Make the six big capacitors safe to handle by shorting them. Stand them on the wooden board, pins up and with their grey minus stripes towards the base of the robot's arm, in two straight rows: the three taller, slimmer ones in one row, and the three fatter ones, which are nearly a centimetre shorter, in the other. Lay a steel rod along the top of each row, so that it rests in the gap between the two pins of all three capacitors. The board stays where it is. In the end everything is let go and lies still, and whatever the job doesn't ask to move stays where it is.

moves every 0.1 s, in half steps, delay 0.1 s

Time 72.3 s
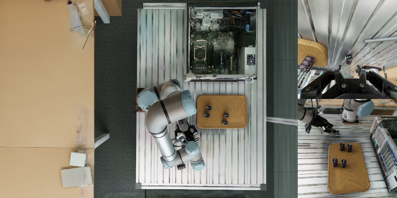C587 R538992229476564573405501468058

R493554519
R496536513
R497522509
R500508503500498500460
R499504501500498500460
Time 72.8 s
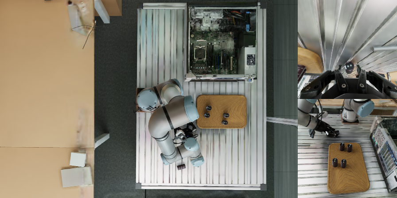C587 R537999232475564572406501466058

R499502501500500500460
R500500500500500500460
R500500500500500500468
R500500500499500501469
R500500500499500501469
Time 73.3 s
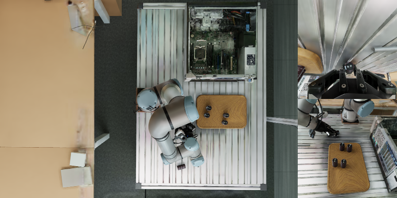C587 R537999232474564572406501466032

hold
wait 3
R500492500
R500486500500498497490
R508474500496488487490
R517470497491480478490
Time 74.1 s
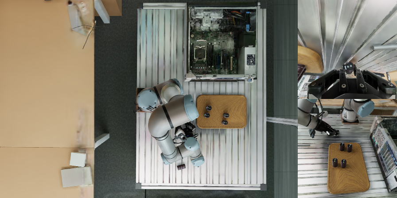C587 R537999232474565571406501465032

R531472497485464461490
R538480498484452448490
R547486498482440438490
R549488498483436437490
R551488496485434435490
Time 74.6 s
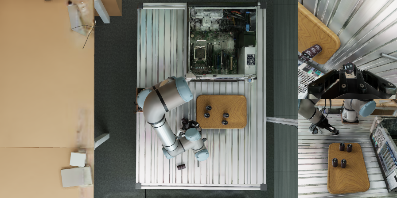C587 R544994231479581554429526435032

R552486498488432435490
R552486498488432435490
R552486498489430437490
R552486498490430435490
R551484496493430435490
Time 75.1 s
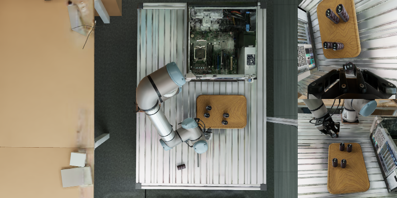C587 R557991230502592538499538408032

R552486498496432435490
R551488499496432435490
R551494499496432435490
R549498498499432435490
R544504498500442442490
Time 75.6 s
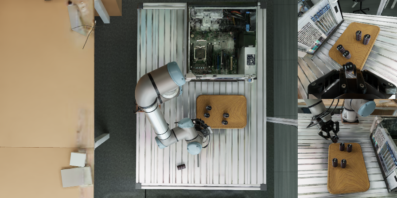C587 R568989230525587542558522421032

R540508499502452449490
R525510500502470466490
R517510500502480480490
R504506499501492493490
R503504500
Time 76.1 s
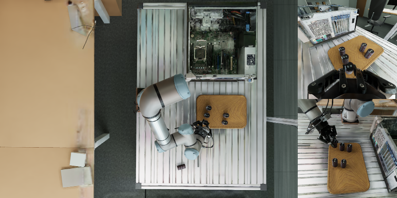C587 R575991230536577553582500443032

hold
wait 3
R499504501
R499510501
R497514500501498501490
R499516499
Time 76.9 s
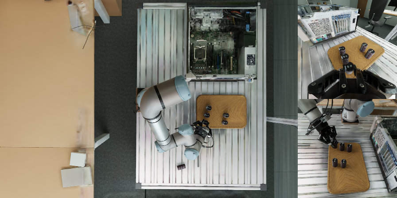C587 R575992230536577553582500443032

R499514499
R501510499
R500506500
hold
R499500499500500500514
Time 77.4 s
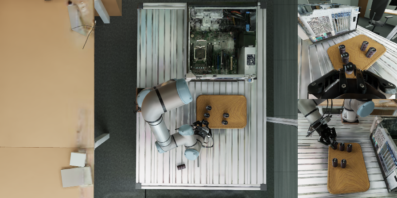C587 R575994230535576554583501444032

R499500499500500500509
R500500500500500500509
R500500500
hold
hold
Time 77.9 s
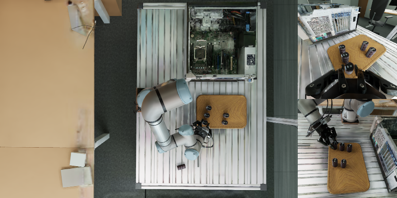C587 R575994230536576554583501444041

hold
R500492500
R500484500
R496466490496502504500
R493456482493502507500
R481456451481510523515
R469464428471514536515
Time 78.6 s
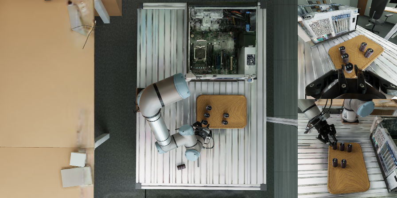C587 R573989228533579551582502443041

R454480392457524556514
R447492374450526563500
R441500360447532569500
R441502360447532569500
R439500358449532570500
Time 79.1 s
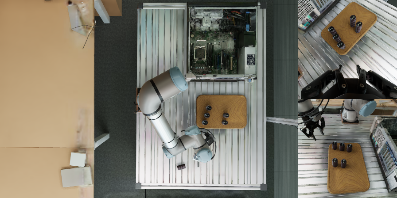C587 R562985202498599516565513425055

R441500360449532570500
R440500361449530570500
R441502365449530570500
R448504384456524563500
R456506402461520554500
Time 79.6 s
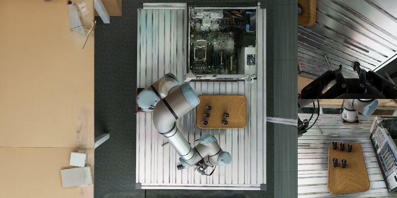C587 R548986171445582485538508408055

R472510437475512537500
R484510459483508523500
R495506485494502509500
R499502496
hold
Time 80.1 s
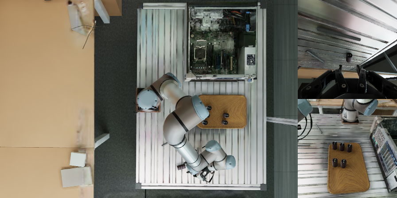C587 R543987159427564478529500404055

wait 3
R499510499
R494520497
R489542495500502500500
R483558492
R481562493
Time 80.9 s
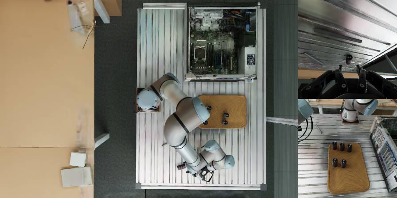C587 R542992159427564478529500404055

R483554495
R489534497
R494522497
R496508499500500500460
R496506499500500500460
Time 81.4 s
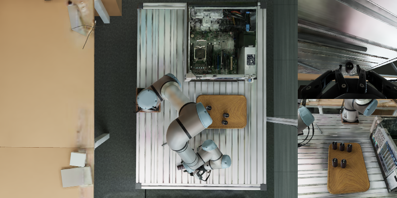C587 R540999158427564478529500404055

R497502500501500501460
R499500499500500500461
R500500500501502501471
R500502500500502500472
R500500500500502500472
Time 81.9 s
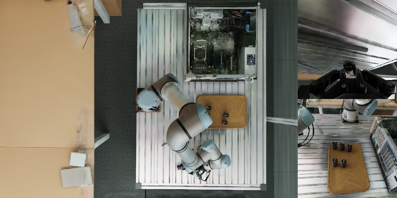C587 R539999158426564478528500404029

hold
hold
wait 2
R501494501
R501486501501498499490
R514472520508494491490
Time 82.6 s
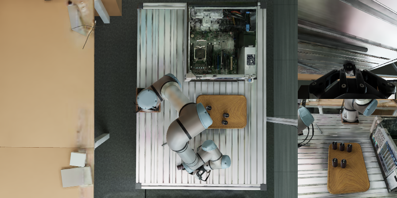C587 R539999158426564479528500404029

R529462536514490486490
R555458570525484474490
R569460589532478467490
R584462612539472460490
R587462617540470458490
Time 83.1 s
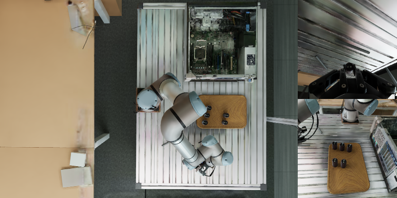C587 R549993171441579483540510409029

R590458620542468460490
R588452619542468460490
R588448619542466462490
R588446619542466462490
R587446617540466464490
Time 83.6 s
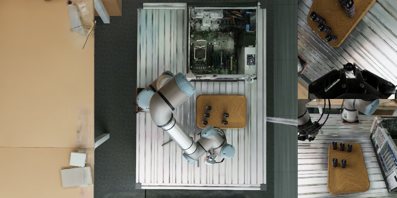C587 R569983198472596502566521428029

R588444616540468461490
R588448619542466462490
R588450619542466462490
R588466621543466464490
R588476621543468461490
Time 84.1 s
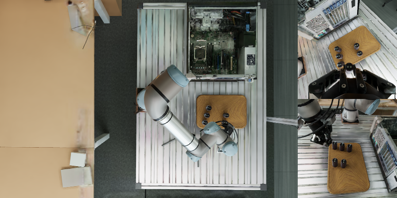C587 R589972224496595530588518455029

R587500617543468464490
R583514613542470465490
R565540591535476473490
R551556571526482478490
R526572536515490490490
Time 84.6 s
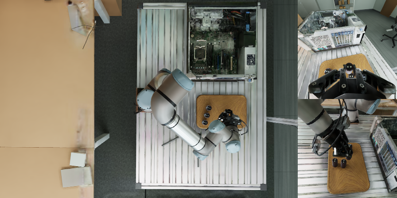C587 R607974249510580559598503480029

R513574521507496496490
R501558504
R500542503
R501518501
R500508503
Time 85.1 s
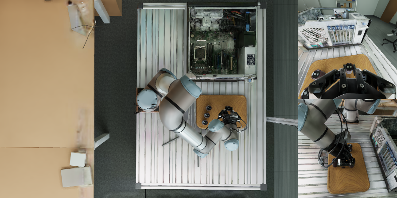C587 R609987252511577563598500482029

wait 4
R500504500
R500508500
R500514503
R500518503
R500514503
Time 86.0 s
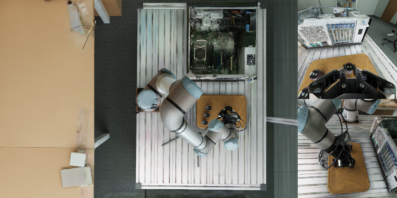C587 R609990253511577563598500482029

R500510500
R500504500
hold
R500502500501500501514
R500502500501500501510
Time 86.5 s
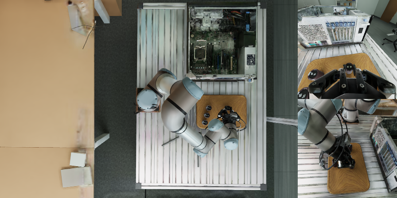C587 R609991253511577563598500482029

R500502500501500501510
hold
hold
hold
hold
